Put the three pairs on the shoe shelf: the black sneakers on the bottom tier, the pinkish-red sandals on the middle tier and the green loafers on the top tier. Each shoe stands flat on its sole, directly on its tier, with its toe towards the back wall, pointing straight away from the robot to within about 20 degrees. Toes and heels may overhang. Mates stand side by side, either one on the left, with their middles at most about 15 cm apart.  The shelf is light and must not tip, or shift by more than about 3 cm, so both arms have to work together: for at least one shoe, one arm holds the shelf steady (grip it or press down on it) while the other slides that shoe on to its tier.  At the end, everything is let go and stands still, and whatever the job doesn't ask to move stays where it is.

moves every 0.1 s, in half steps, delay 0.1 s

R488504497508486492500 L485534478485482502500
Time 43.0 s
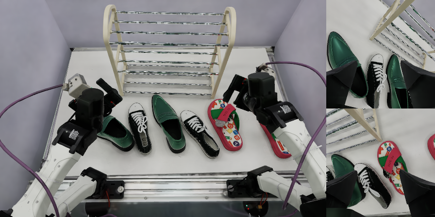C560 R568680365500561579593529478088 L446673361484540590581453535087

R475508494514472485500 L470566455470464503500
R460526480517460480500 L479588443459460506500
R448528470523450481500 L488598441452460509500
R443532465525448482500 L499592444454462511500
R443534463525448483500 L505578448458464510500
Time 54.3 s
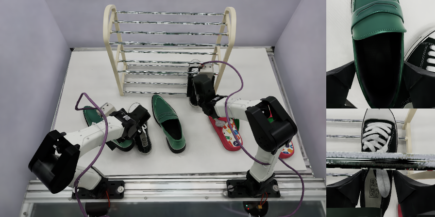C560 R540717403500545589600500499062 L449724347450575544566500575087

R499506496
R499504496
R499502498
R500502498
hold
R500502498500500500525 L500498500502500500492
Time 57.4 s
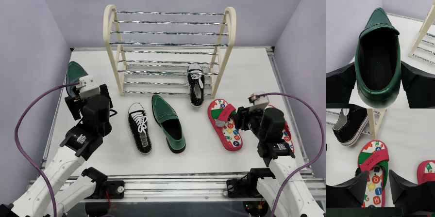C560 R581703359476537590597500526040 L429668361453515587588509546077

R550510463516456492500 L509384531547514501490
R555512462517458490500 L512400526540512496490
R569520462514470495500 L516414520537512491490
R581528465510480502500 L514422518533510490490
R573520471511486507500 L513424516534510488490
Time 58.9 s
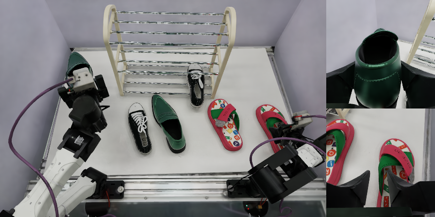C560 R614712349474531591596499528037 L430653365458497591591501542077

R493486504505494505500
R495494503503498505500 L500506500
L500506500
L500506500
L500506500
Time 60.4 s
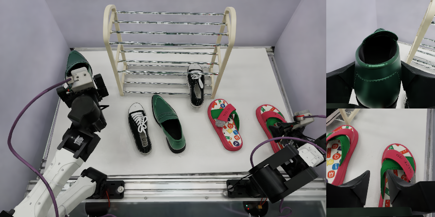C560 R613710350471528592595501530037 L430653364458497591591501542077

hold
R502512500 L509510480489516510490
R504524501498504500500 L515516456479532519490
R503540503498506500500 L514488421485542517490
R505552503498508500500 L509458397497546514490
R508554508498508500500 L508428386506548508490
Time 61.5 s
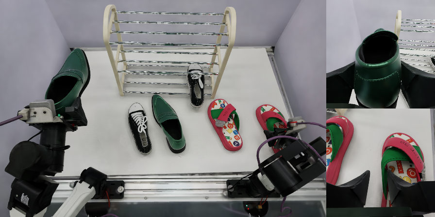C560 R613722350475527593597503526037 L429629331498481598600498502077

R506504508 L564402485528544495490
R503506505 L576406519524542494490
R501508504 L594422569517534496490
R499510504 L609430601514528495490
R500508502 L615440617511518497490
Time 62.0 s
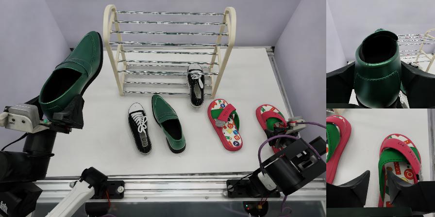C560 R614722351475527593597500526037 L441616333520471594598497478077

R500506500 L608444620512510493490
L596448619515500491490
L581450621517492490490
L564452625517482490490
L556450623519478488490
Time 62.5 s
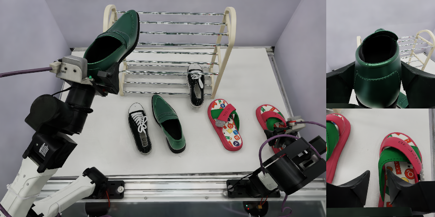C560 R614723351475528593597500525037 L463614358525476594596499474076

L545446625519476488490
L534436620522474485490
L521440621522472485490
L507440619525470483490
L494450614525472483490
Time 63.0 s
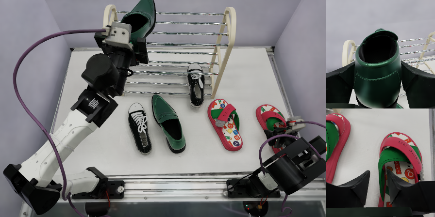C560 R614723351475528593597501525037 L477619387515479597599501485076

L489464611522474485490
L483476593522480487490
L480478580522484487490
L479486561521488489490
L479492550521490489490
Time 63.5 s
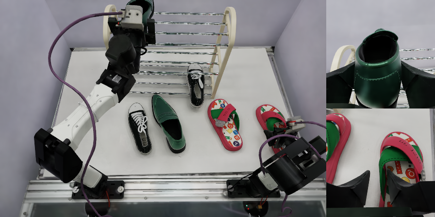C560 R614723351475528593597501525037 L478626409504479598600501496076

L482494533521494491490
L487500519518496492490
L490510506514498495490
L496524501509500498490
L498522500507500498490
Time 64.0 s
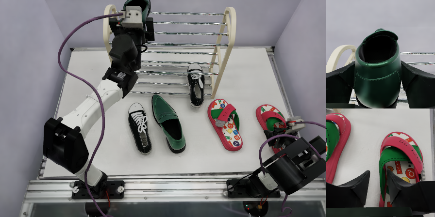C560 R614723351475528593597501526037 L476630414500476597600499499076

L496510499507500498490
L496496499509500498490
L495488497509500496490
L495490497509500496490
L495490497509500496490
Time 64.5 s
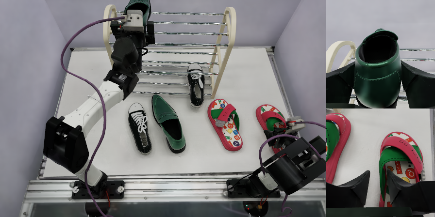C560 R614723351475528593597501526037 L476633414500477597600500499076

L497492497509500498490
L497492497507500498490
L499490498
L499492498
L500496498
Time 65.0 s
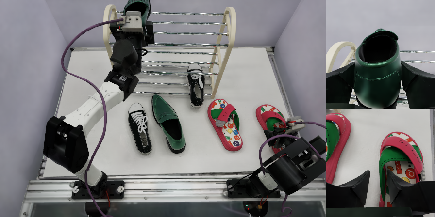C560 R614723351475528593597501526037 L476632414500473596600498500076

hold
hold
hold
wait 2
R501498502500500500464 L500502500498500501514
R500498502500500500464 L500502500498500501513
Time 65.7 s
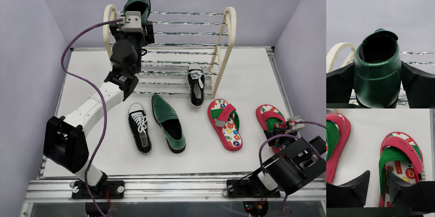C560 R614723351475528593597501526025 L476631414500472596600498499077

R500500502500500500476 L500502500498500501511
R500500500500500500494 L499520504490498506500
R500500500500500500494 L500532508486498507500
R500500500500500500494 L501536511485498509500
L502536509486498507500
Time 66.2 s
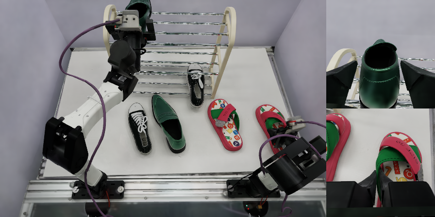C560 R614723351475528593597501526007 L476627413500467594600495498088

L494538484484494508500
L488536458484490506500
R500480500 L481530427486486507500
R500458500 L478526408488484505500
R500428500 L503542389484496506500
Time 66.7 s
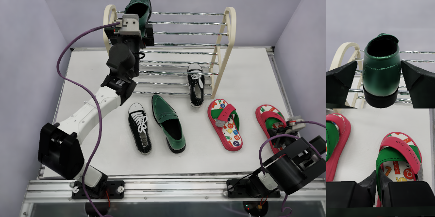C560 R614722351475529592597503526007 L473629405498472596600498501088

R501404502 L526562381478510507500
R498406500 L518596393468520506500
R493424496 L498618409461526507500
R487460493496500507494 L462636453457520506460
R487484493496500507494 L446646486453518507460
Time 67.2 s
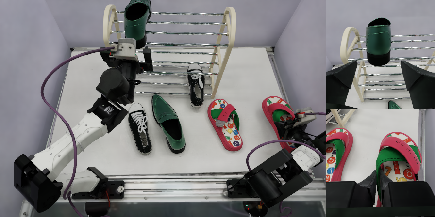C560 R615706352476528593597498526007 L472636383508481598600499491077

R491494496 L436650523453512507469
R496492499 L436656540451512506500
R500488500 L437648554455508505500
R502488500 L432636566460502502500
R502488500 L452616579467500500500
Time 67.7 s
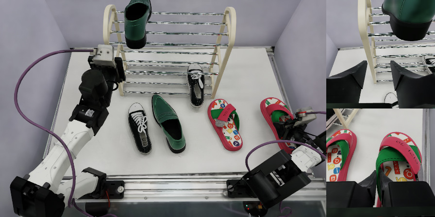C560 R614706351475529592597502526007 L452655390505503600600501495047

R501490502 L467602584473500500500
R503492503 L492574581482502498500
R503494503 L505538580493504496500
R503496503 L512502569501502494500
L510488560506502493500
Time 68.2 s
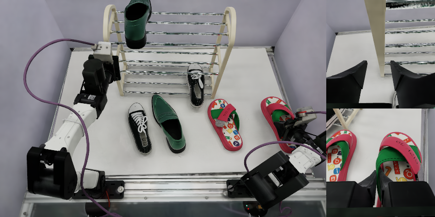C560 R614705351475528593597500526007 L448673404504521598600503495047

L507488539507500496500
L504490526505500495500
L502492515505498495500
L503492513505498495500
L503492513505498495500
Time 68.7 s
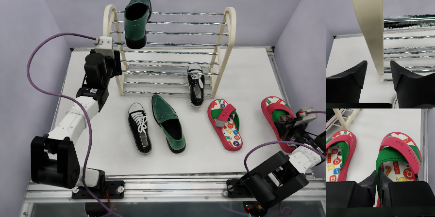C560 R614705351475528593597501526007 L448672407505520598600502495047

L501494513505498495500
L501494513
L500494508
L499494504
L500496502
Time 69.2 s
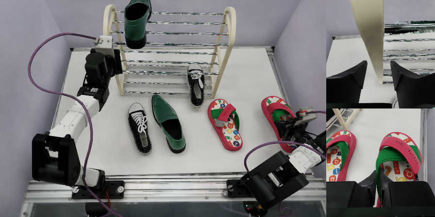C560 R614705351475528593597500526007 L449671409505518598600500495047

hold
hold
hold
hold
R485508492484518515494 L499502498498500501460
R471514484468536527494 L500502498498500501460
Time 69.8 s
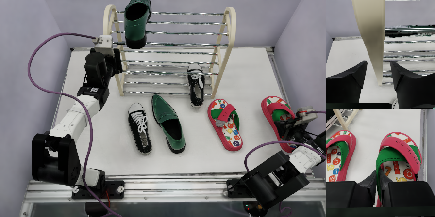C560 R614705351476529593597502525007 L449671409505517598600500495035

R441494487470540519494 L500502498498500501466
R419482486477540509494 L500504498498500501484
R408478487484534504494 L500504498498500501484
R417478487489532503494 L500504498498502501484
R439486489490532508494
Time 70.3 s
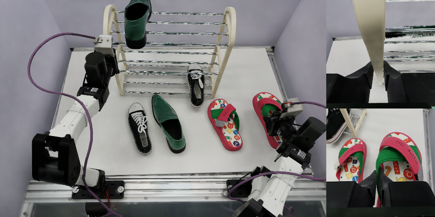C560 R594693352482532593598498519007 L448671409504517598600500495017

R456486493490534506494
R470472497497536503494
R475452500504536501494
R479440503510538502494
R481438503512540503494
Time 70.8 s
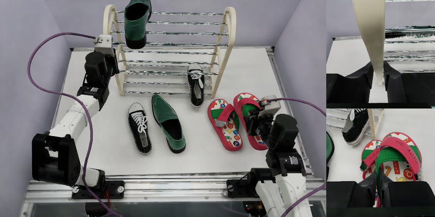C560 R576690350479535591598502521007 L448671409504517598600500495017

R471434507515540508494
R465434510514540510494
R437430513514532510494
R412418515516524510494
R390410528520520511494
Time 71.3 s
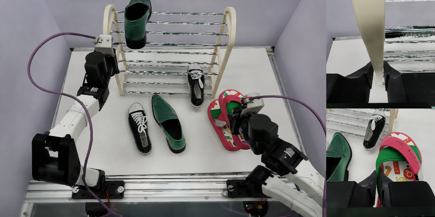C560 R555682348476534591597502524007 L448671409504517598600500495017

R383406539522520512494
R393406564524524512494
R404410579524526512494
R421410602526526513494
R426414614526522513494
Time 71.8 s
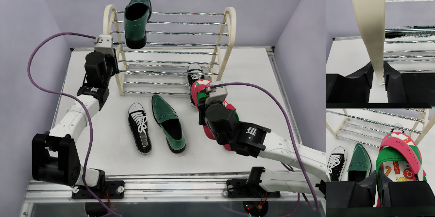C560 R527672357476530592597501524007 L448671409504517598600500495017

R455432631525522508494
R482448646523522506494
R511470645519522505494
R526486636516518502494
R528502610512514501494
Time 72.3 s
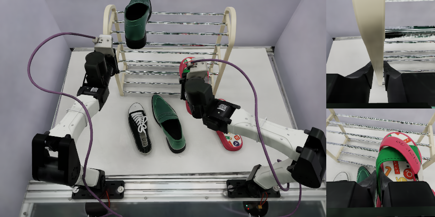C560 R520670381485524596599502515007 L448671409505517598600500495017

R525510591509508498494
R520506577509506498494
R517500572509504498494
R520494575507506496494
R524494578505508495494
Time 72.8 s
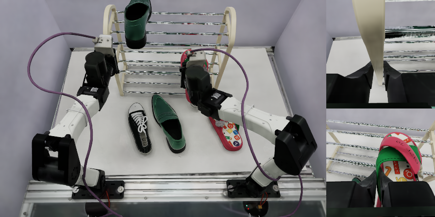C560 R521674396486523596599503514007 L448671409505517598600500495017

R529496575504510493494
R530496569504510493494
R533498558504510493494
R533496549504512493494
R533498535502512492494
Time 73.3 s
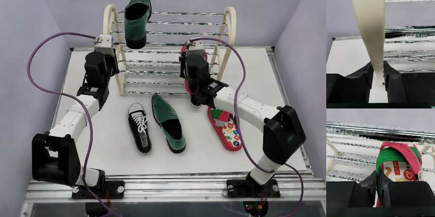C560 R521674406487522597599503513007 L448671409505517598600500495017

R531498524502510492494
R531498516501510494494
R530498514501510494494
R530498514501510494494
R530498512501510494494
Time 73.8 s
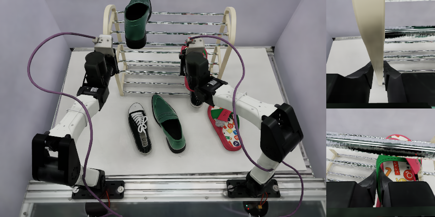C560 R522674408487522597599503512007 L448671409505517598600500495017

R528498511501510494494
R525498508501508494494
R516498504501506496494
R508498500
hold
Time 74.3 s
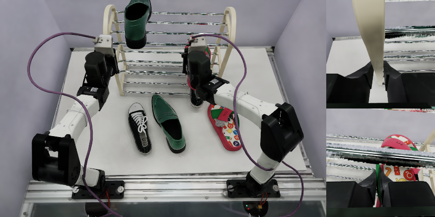C560 R525674410491521597600500509007 L448671409505517598600500495017

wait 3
R496498499
R496498499
hold
R496498499
R496498499
hold
R496498499500500500524
R496498499500500500524
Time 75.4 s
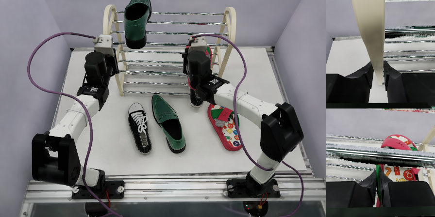C560 R526674410492521597600500508008 L448671409505517598600500495017

R498498500500500500522
R500506498
R500510498
R500510498
R500510498
R510508478495502497500 L500502500500500500530
R517504457491504494500 L500500500500500500530
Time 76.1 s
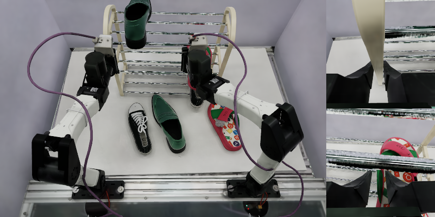C560 R526673410493520598600500507030 L448671409505518598600501495018

R522494437491506494500 L500500500500498498528
R523478417493508496500 L505482505509500496500
R519458400498506501500 L503478488509498496500
R517452391500504506500 L502482466507498496500
R508482376498498508500 L499476444507498496500
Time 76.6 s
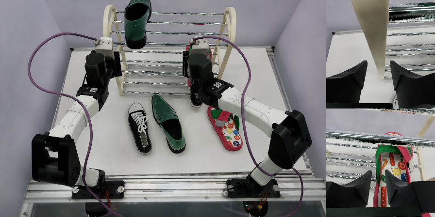C560 R527667398495522598600498506030 L447676406504524597600502495046

R497514370494494509500 L500470434507498498500
R485556370488488505540 L502466433507498498500
R477580379486486505540 L504472435507498498500
R474598390485484502540 L506476444507498496500
R472604396485484502520 L507478454507498496500
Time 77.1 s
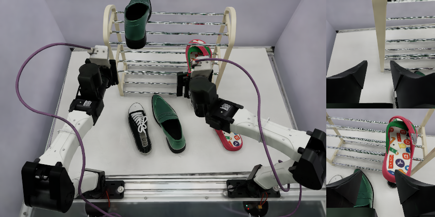C560 R522673374484525596599501516072 L446670392505520598600502495046

R471602402484482504516 L506482477505498495500
R468598405485482509506 L506490491
R469594410487482509500 L506498501
R470594414487482509500 L505500505
R474588421488484507500 L505498505
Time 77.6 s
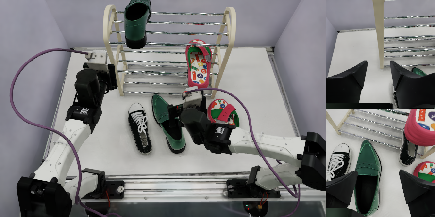C560 R516694355471536589595499531088 L446668388505519598600502494046

R478582431488486505500 L505494505
R483570442491490502500 L505494505
R489568452490492498500 L505496505
R497552470492496498500 L502496507
R504536484 L500494506
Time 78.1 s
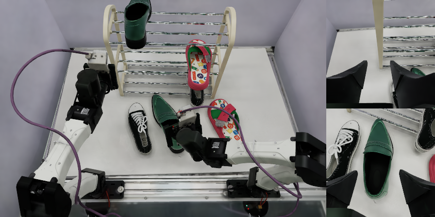C560 R512705344464541584592499540088 L447668388504519598600500495046

R508522494 L501496504
R506518493 L500494502
R508520494 L500496500
R506518493
R503510497
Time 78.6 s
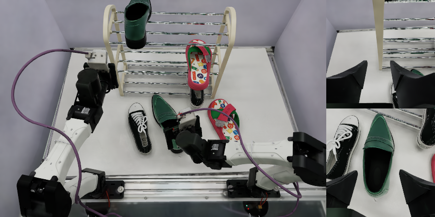C560 R513707344464542584592500539088 L447668389504518598600500496046

R499504498
hold
hold
hold
hold
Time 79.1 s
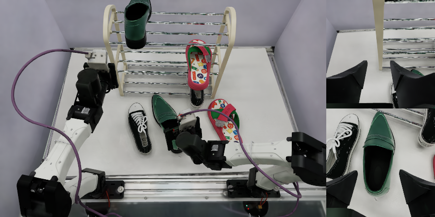C560 R512708343464542583592501539088 L447668389504518598600500496046

hold
R498522508
R492544515
R489560520
R488558524
R485540527
R483526527504498507500
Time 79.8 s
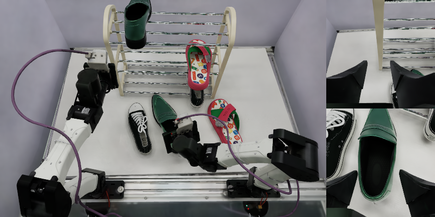C560 R512720345467544584593498538088 L447668389504518598600500496046

R482518524505496505500
R483518520503494505500
R488508516503494503500
R491500512501496502500
R492494508
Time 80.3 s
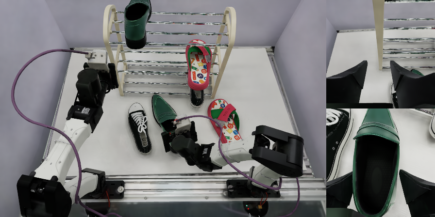C560 R510724347466542584593500537088 L447668389504518598600500496046

R492494506
R494494507
R494496507
R494496507
R495494505
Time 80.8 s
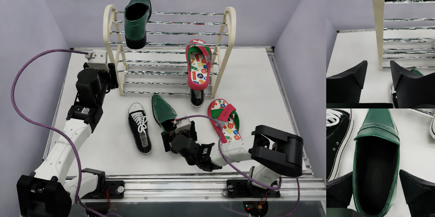C560 R510724348466542584593500538088 L447668389504518598600500496046

R493494502
R494494500
R493494502
R495494503
R495494503
